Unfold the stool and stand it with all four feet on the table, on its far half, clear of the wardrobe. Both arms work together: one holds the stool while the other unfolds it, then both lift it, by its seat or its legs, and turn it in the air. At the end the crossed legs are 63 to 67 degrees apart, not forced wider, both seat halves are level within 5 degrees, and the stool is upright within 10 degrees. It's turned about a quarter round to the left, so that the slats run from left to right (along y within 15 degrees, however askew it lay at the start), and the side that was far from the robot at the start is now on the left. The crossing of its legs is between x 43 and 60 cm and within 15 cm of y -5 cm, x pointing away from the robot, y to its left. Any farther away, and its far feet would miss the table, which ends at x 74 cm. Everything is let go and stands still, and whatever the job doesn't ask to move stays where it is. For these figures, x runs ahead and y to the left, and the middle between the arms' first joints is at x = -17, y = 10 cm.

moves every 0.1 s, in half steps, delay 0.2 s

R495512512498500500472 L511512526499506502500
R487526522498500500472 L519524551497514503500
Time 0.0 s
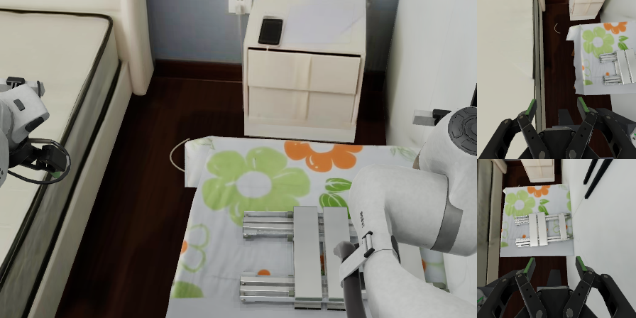C544 R580716446503588548599502490090e548671300 L414716466505589546599500490091e413671318

R487524524498500500476 L521522550497514503500
R484532533496500501486 L531530564495518503500
R481534538 L535532576495520505500
R478540545496500501500 L539532583495524505500
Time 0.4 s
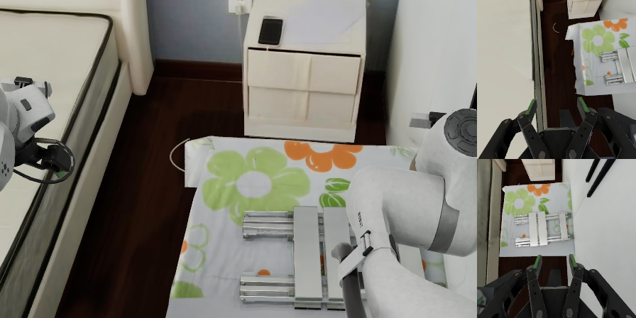C544 R579719447503588547599502490064e549670301 L416720470505589545599501486091e412666322

R475544548496500501500 L545538588495526505500
R473546548494500501500 L547542589493526506500
R473548550 L547546589493528506500
R481534540 L536532569495520503500
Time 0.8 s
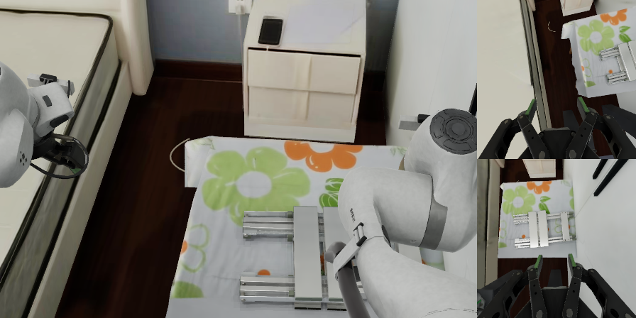C544 R576724451503589545600502491062e551665306 L421725480507590542597504476091e410657334

R481534538496500501500 L537532567494520501500
R479536538497500503500 L541534566496522501500
R476540543497500503500 L550540570496526501500
R480530536 L541532556496520501500
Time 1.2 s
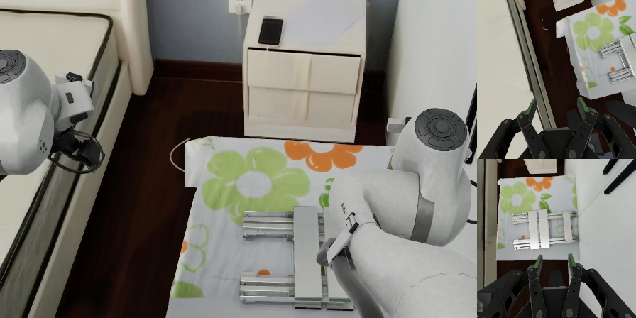C544 R574731456503591542600501491062e552660312 L426732489508592538594506466091e409650349

R481534538496500501500 L547538556496522499500
R479536540496500501500 L551540557495524497500
R476540545495500503500 L559546562497528495500
R481530538 L546536550497520495500
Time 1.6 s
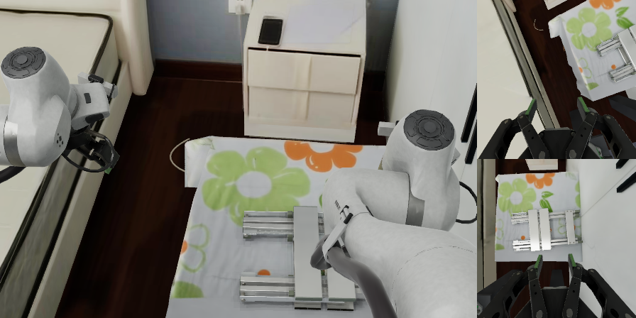C544 R572736459502592540600501492062e553655319 L433738496510593535589507456091e410646361

R484532541 L550540549496520493500
R482534544497500503500 L554544550497524488500
R479540547496500501500 L563550552497528486500
R481530540 L548538544500520490500
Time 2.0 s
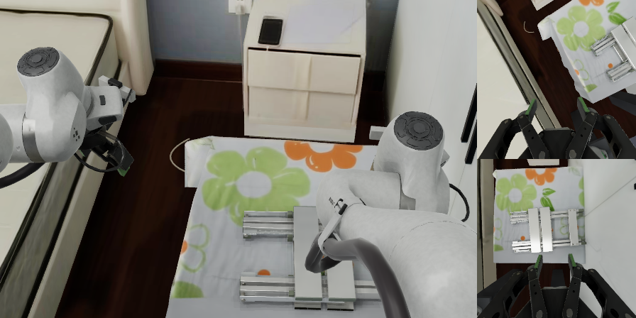C544 R569742463501593538600502492062e554651326 L440745502516594531584503446091e411644373

R481532540496500501500 L550542543500522490500
R482534542495500503500 L558544541500524485500
R482538544 L564548542500526482500
R480544544495500503500 L568556543501528479500
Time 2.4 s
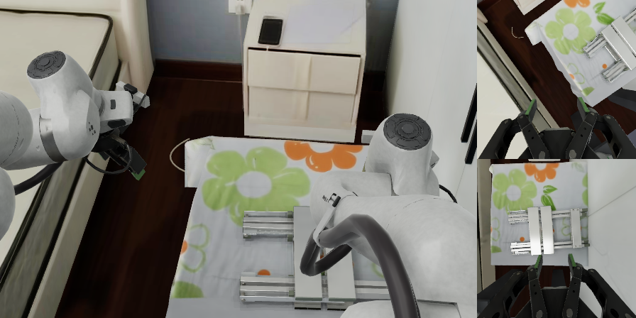C544 R567748466501593536600501493062e555648334 L447753506525593527577497437091e414644384

R481548546494500501500 L570560542503530479500
R480544542494500501500 L565556537503528481500
R480546542495500503500 L568556532503530479500
R482546542495500503500 L571554530504532474500
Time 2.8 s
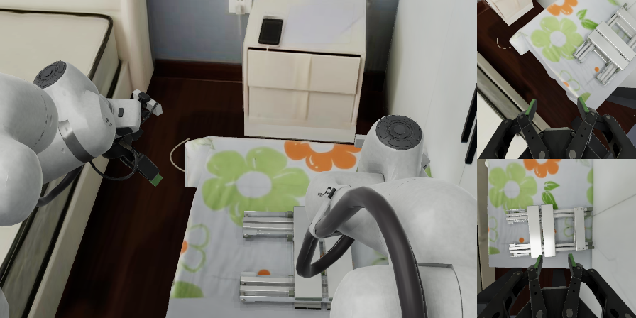C544 R565755470501595533600501494062e556646343 L457761510538590523568489427091e419646395

R485540539 L565544527504528476500
R485542539497500503500 L568546524506528476500
R483546539494500501500 L574550523506530474500
R484540535 L565542519506526476500
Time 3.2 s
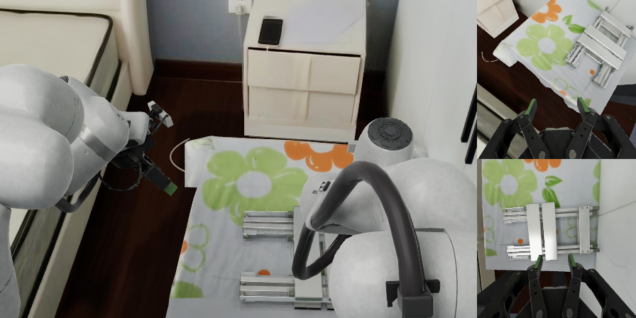C544 R564762473500596530600502494062e556644353 L466770512551584518556484418091e426649405

R484544535497500503500 L567546520508526473500
R484546535497500503500 L571548519511528470500
R487540532 L560538518510524475500
R487544532495500503500 L564544515512526474500
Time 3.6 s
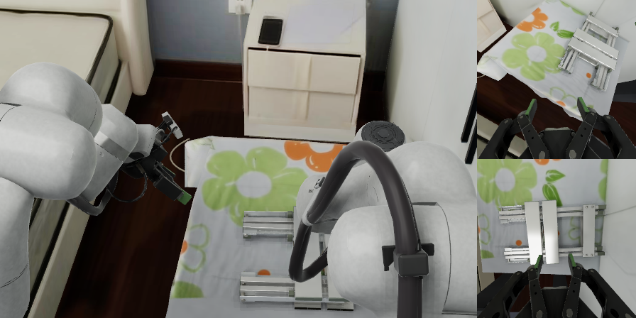C544 R562768476500596527600502495062e556644362 L475778513562577512542480411091e431654414

R487548532 L571546513514528472500
R487540530496500501500 L563536513512524474500
R489548530494500501500 L565542513515526476500
R488552528 L567542512517526477500
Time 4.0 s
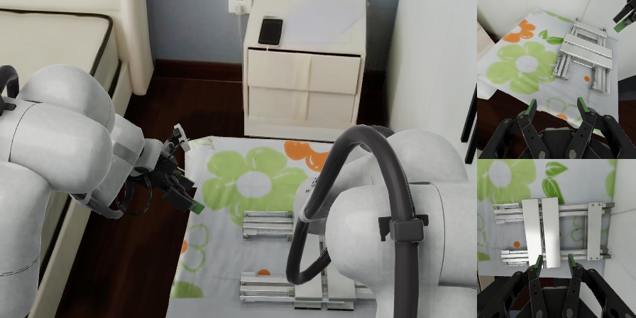C544 R561775477499597524600502495062e557644370 L484785513572569507528481406091e434659422

R490544527496500501500 L561534512517522479500
R490544525 L556532511516522482500
R490540525 L552526510516520483500
R491536523499500502500 L546520511515518486500
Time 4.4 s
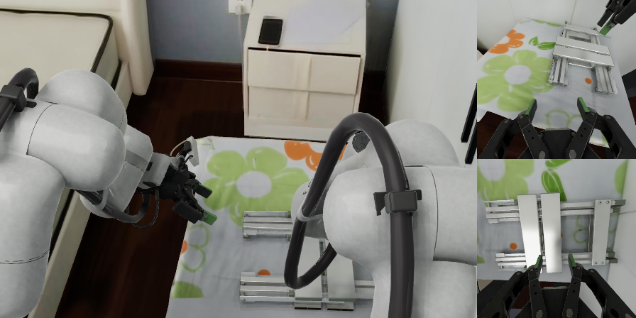C544 R560782479499598520600502496062e557646378 L493792513578562502514486402091e437666430

R493530520 L540516511514514488500
R493526520 L535512510512512491500
R495522520 L531508509510510491500
R494518518 L527504508509510494500
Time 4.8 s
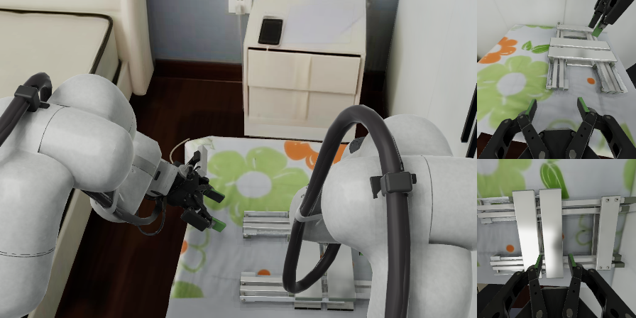C544 R560787479499598519600502495062e557647383 L499797513580559499505492400091e439670434

R494518516 L524504506509508494500
R494516516 L524502506509508494500
R494516516 L524504504509508494500
R494512516 L520502505507506494500
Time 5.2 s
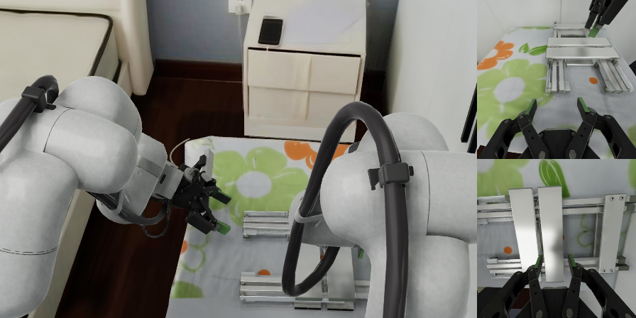C544 R560790480499598518600502495062e557648387 L502799514581559498500497400091e440672436

R496508516 L516500504505504495500
R496502516 L512496505
R496500516 L510494506
R496498516 L510492506
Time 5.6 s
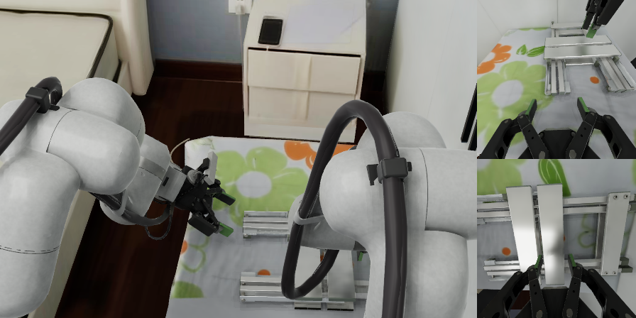C544 R560792480499598518600502495062e557649388 L503800513581559497497499400091e441673436

R496498516 L509492504
R497500511 L507494502
R498500509 L504496501
R499502504
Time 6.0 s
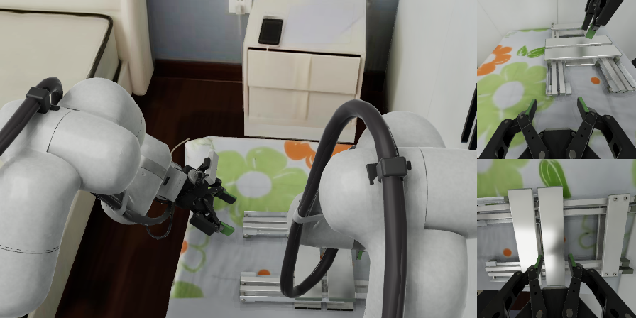C544 R559792481498598519600503495062e557649389 L504799514581558497496500400091e441674437

hold
hold
hold
hold
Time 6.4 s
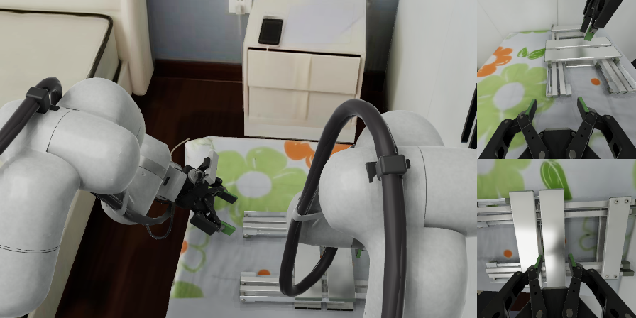C544 R559792482498598519600503496062e557649390 L504799514582557497496500400091e441674437

hold
R501502496 L503504495
R500506492500498500500 L506506490500498500500
R500516492 L516514490
R500524492 L520520491
R500524492 L516518492
R500524492 L516520496
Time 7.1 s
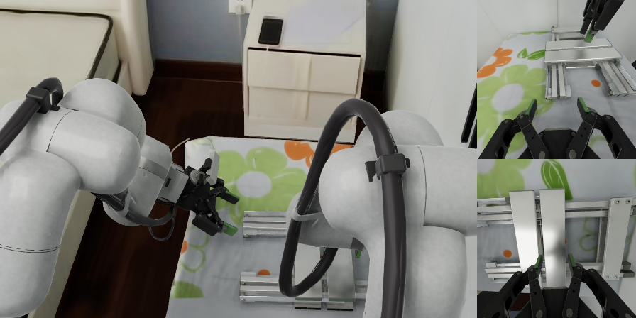C544 R559793482498598519600503496062e557650391 L506799513583556497497500400091e441674437

R502522491 L515520500501498506500
R502518493 L511518503501498506500
R502516493 L514518505502498508500
R500516494 L514520505502498508500
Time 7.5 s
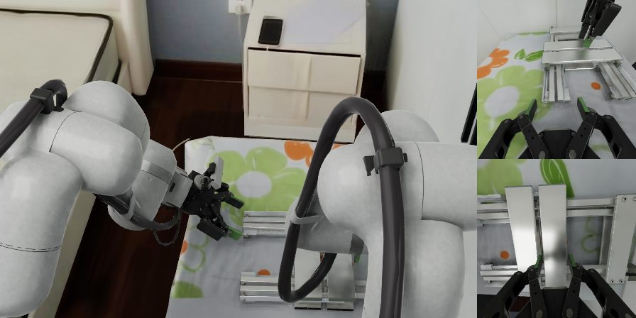C544 R559797482498598519600503497062e557651393 L509801512584555497496499400091e442675438

R501514496 L514518505502498508500
R501514496 L513520503502498508500
R503514495 L513520503502498508500
R503510495 L509518504502498508500
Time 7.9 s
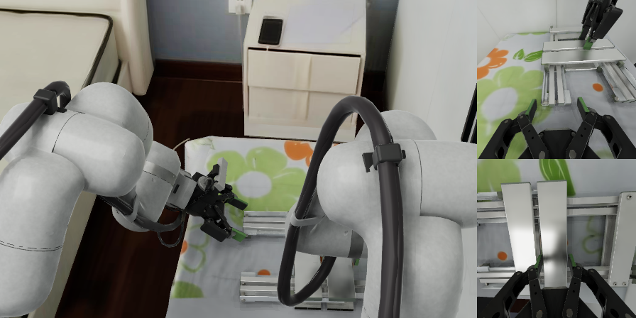C544 R559799482498598519600503497062e557652395 L511802512584555496496499400091e442677438

R503508495 L505514505502498508500
R501504498 L501512504501498506500
R501502496 L499510504501498506500
R501502496 L499510504501498506500
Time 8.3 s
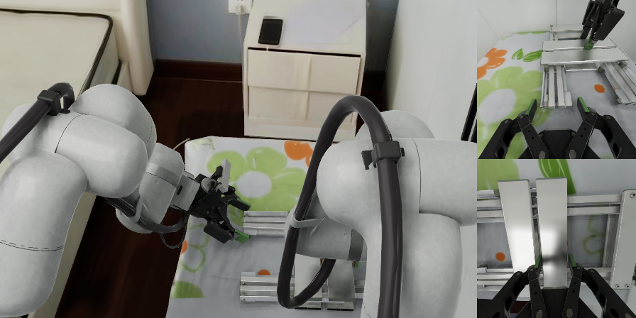C544 R559800482498598519600503497062e557652396 L512803512584555496496499400091e443677439

R501502496 L499508504501498506500
R501502496 L500508502501498506500
R501502496 L502506500
R501502496
hold
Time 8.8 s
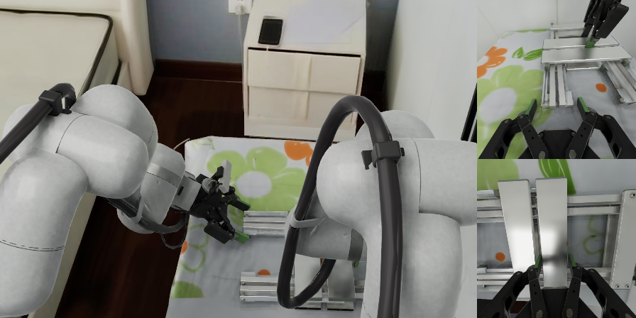C544 R559800482498598519600503497062e557652396 L512804513583556497497500400091e443678439

L496500501
L494500501
L496500501
hold
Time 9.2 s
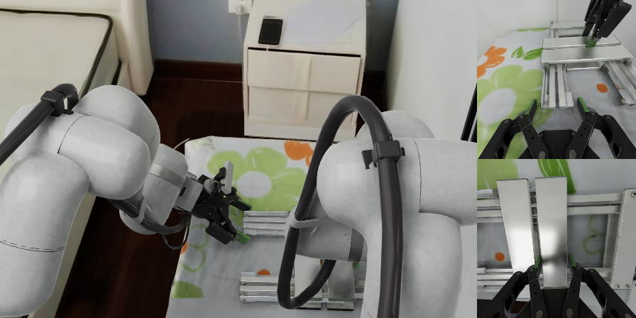C544 R559800481498598519600503496062e557652397 L513805513582557498497500400091e444678439

hold
hold
hold
R500498500500500500460 L500498498500500500460
R500498500500500500460 L500498498500500500460
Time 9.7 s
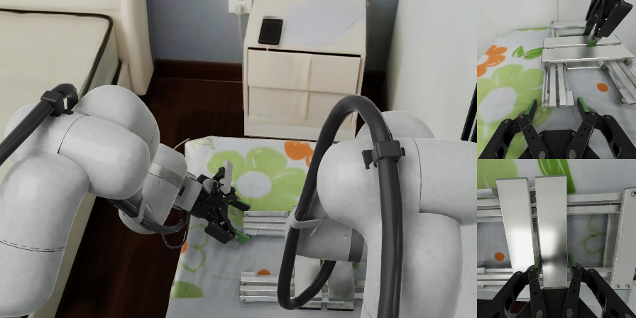C544 R559801481498598519600503496062e557652396 L512805513582557498497500400091e444678439

R502498500500500500460 L500498498500500500460
R506500499500500500460 L500498498500500500460
R506500499500500500460 L500498498500500500460
R506500499500500500460 L500498498500500500460
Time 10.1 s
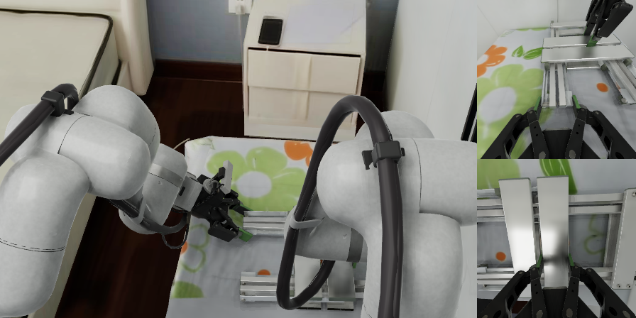C544 R558800481497598520600503497056e557652396 L512805513582557498497500400068e444678439

R506500499 L500498498500500500460
R506500499 L500498498500500500460
R506500499
R504500499
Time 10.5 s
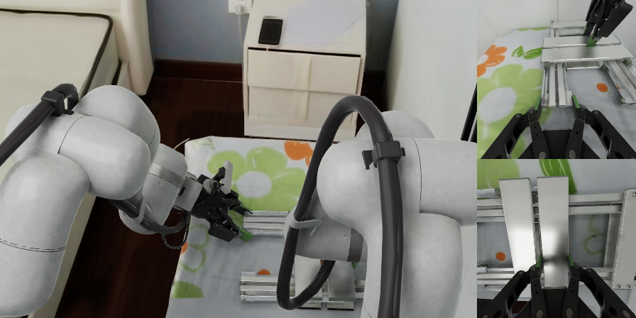C544 R558800481497598520600503497056e557652396 L512805513582557498497500400067e444678439

R504500499
R504500499
R504500499
hold
R504474499 L500474498
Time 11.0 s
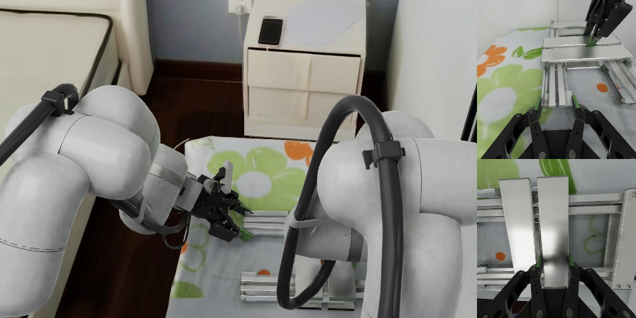C544 R558800481497598520600503497056e557652396 L512805513582557498497500400067e444678438

R504448499500500498490 L500450500
R508406498500500494490 L504416499
R510368500500500490490 L506386499498500500490
R512338497498500484490 L510368498
R513324495499500478490 L513362495
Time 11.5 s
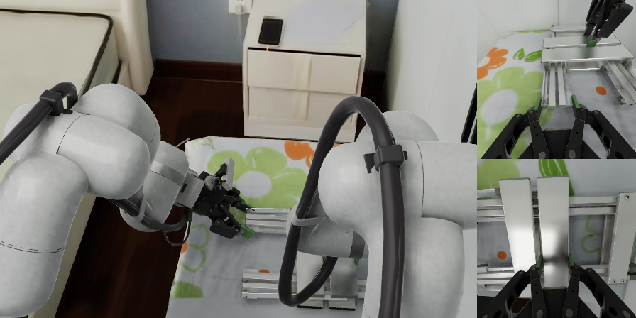C544 R559796482498598520600503497056e557650392 L514801513582557498498499400068e444675437

R516318492499500473490 L520368491498502500490
R518320491499500469490 L524376488
R521322493498498468490 L530384486
R523322494498498466490 L532390488
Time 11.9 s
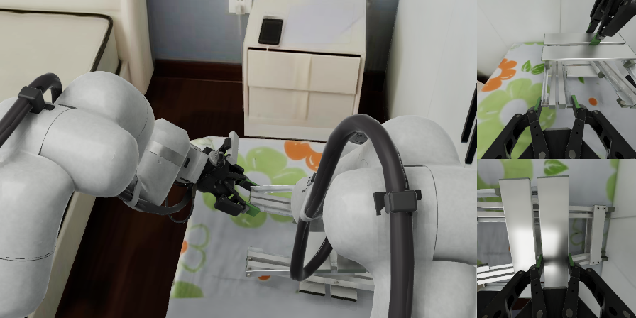C544 R561775482506598520600495496056e556645375 L516783514582557498499498400068e441667430

R524322496497498462490 L536394489
R524320496498498459490 L541396490500506502490
R524318498498498457490 L545398491502506501490
R525316500499498455490 L550396494502506501490
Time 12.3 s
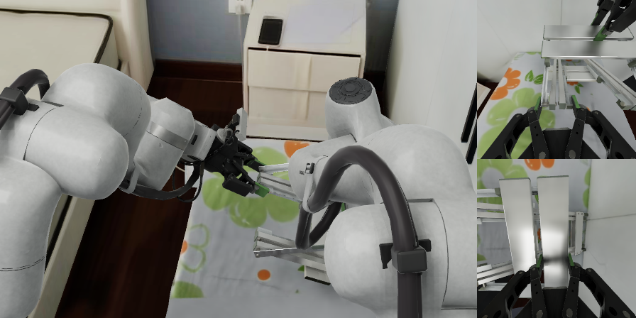C544 R564753481518597519598483495056e555644361 L521768513583556498500496400068e440661423

R519360503499498465490 L538422497504506501490
R518358506501498465490 L541420500504506501490
R518352508501498463490 L544414501504506501490
R517330510499498457490 L552400503504506501490
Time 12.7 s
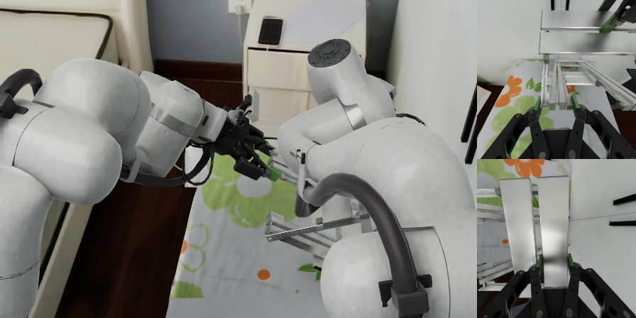C544 R567733480532593517595468496056e554644353 L526755512582557497500495400068e439658418

R513358509501498463490 L542416504504506501490
R510352508501498463490 L543410506506506500490
R504344509500498461490 L543402506504506501490
R500324508499500457490 L547388507504506499490
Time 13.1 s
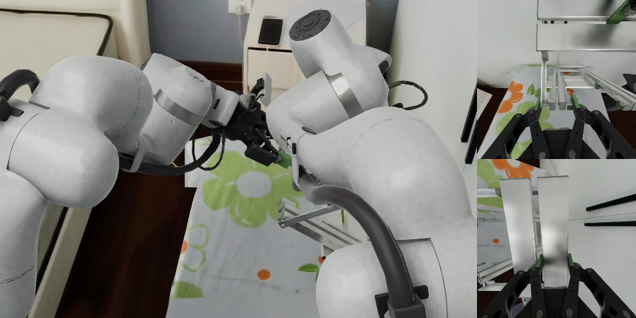C544 R570717480544588517590456497056e552644351 L532745511582557496499495400068e439656415

R498356509501500465490 L537408507504506499490
R496354509500500469490 L531398509504506499490
R495350512499500471490 L529390509504508499490
R513360511499502488490 L527378508504508499490
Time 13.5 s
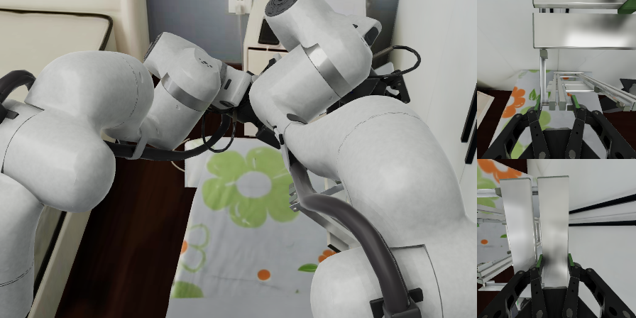C544 R570699480556581517582444496056e551645351 L537734511582558496499496400068e438654413

R529376509500502506490 L523372509504508499490
R535402510500500516490 L518386508504508499490
R544428503501502529490 L516394504503510497490
R545446499501504537490 L511398503501512498490
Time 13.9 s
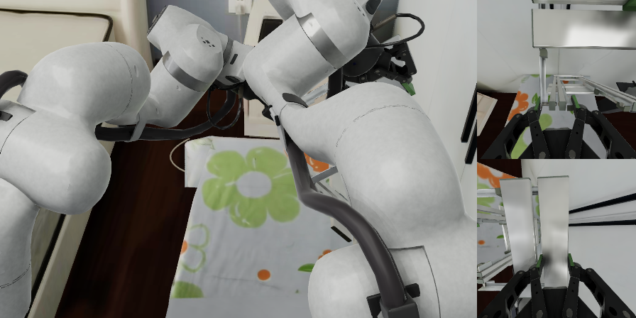C544 R572685480558580517581442495056e551644352 L540720512582558496498496400068e437653411

R544468495503506545490 L508408500502512500490
R539482492504506549490 L504414501502512500490
R533498492506506548490 L500424500502510500490
R527510491508506548490 L498434500502508500490
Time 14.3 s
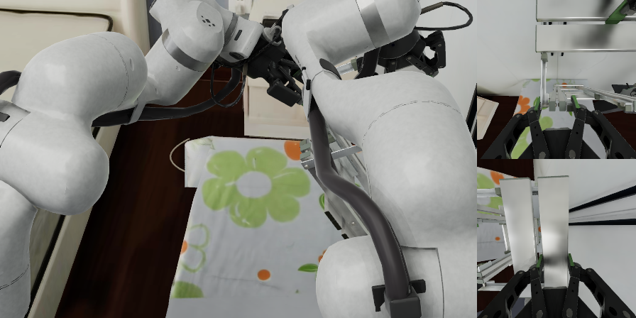C544 R580682479540591515592461493056e553644352 L542708512582557494495496400068e437653410

R518522491511506545490 L496446501502508500490
R514530488511506545490 L496456499502508500490
R505536488511506536490 L494474500502508500490
R501532489511506526490 L494488500502506500490
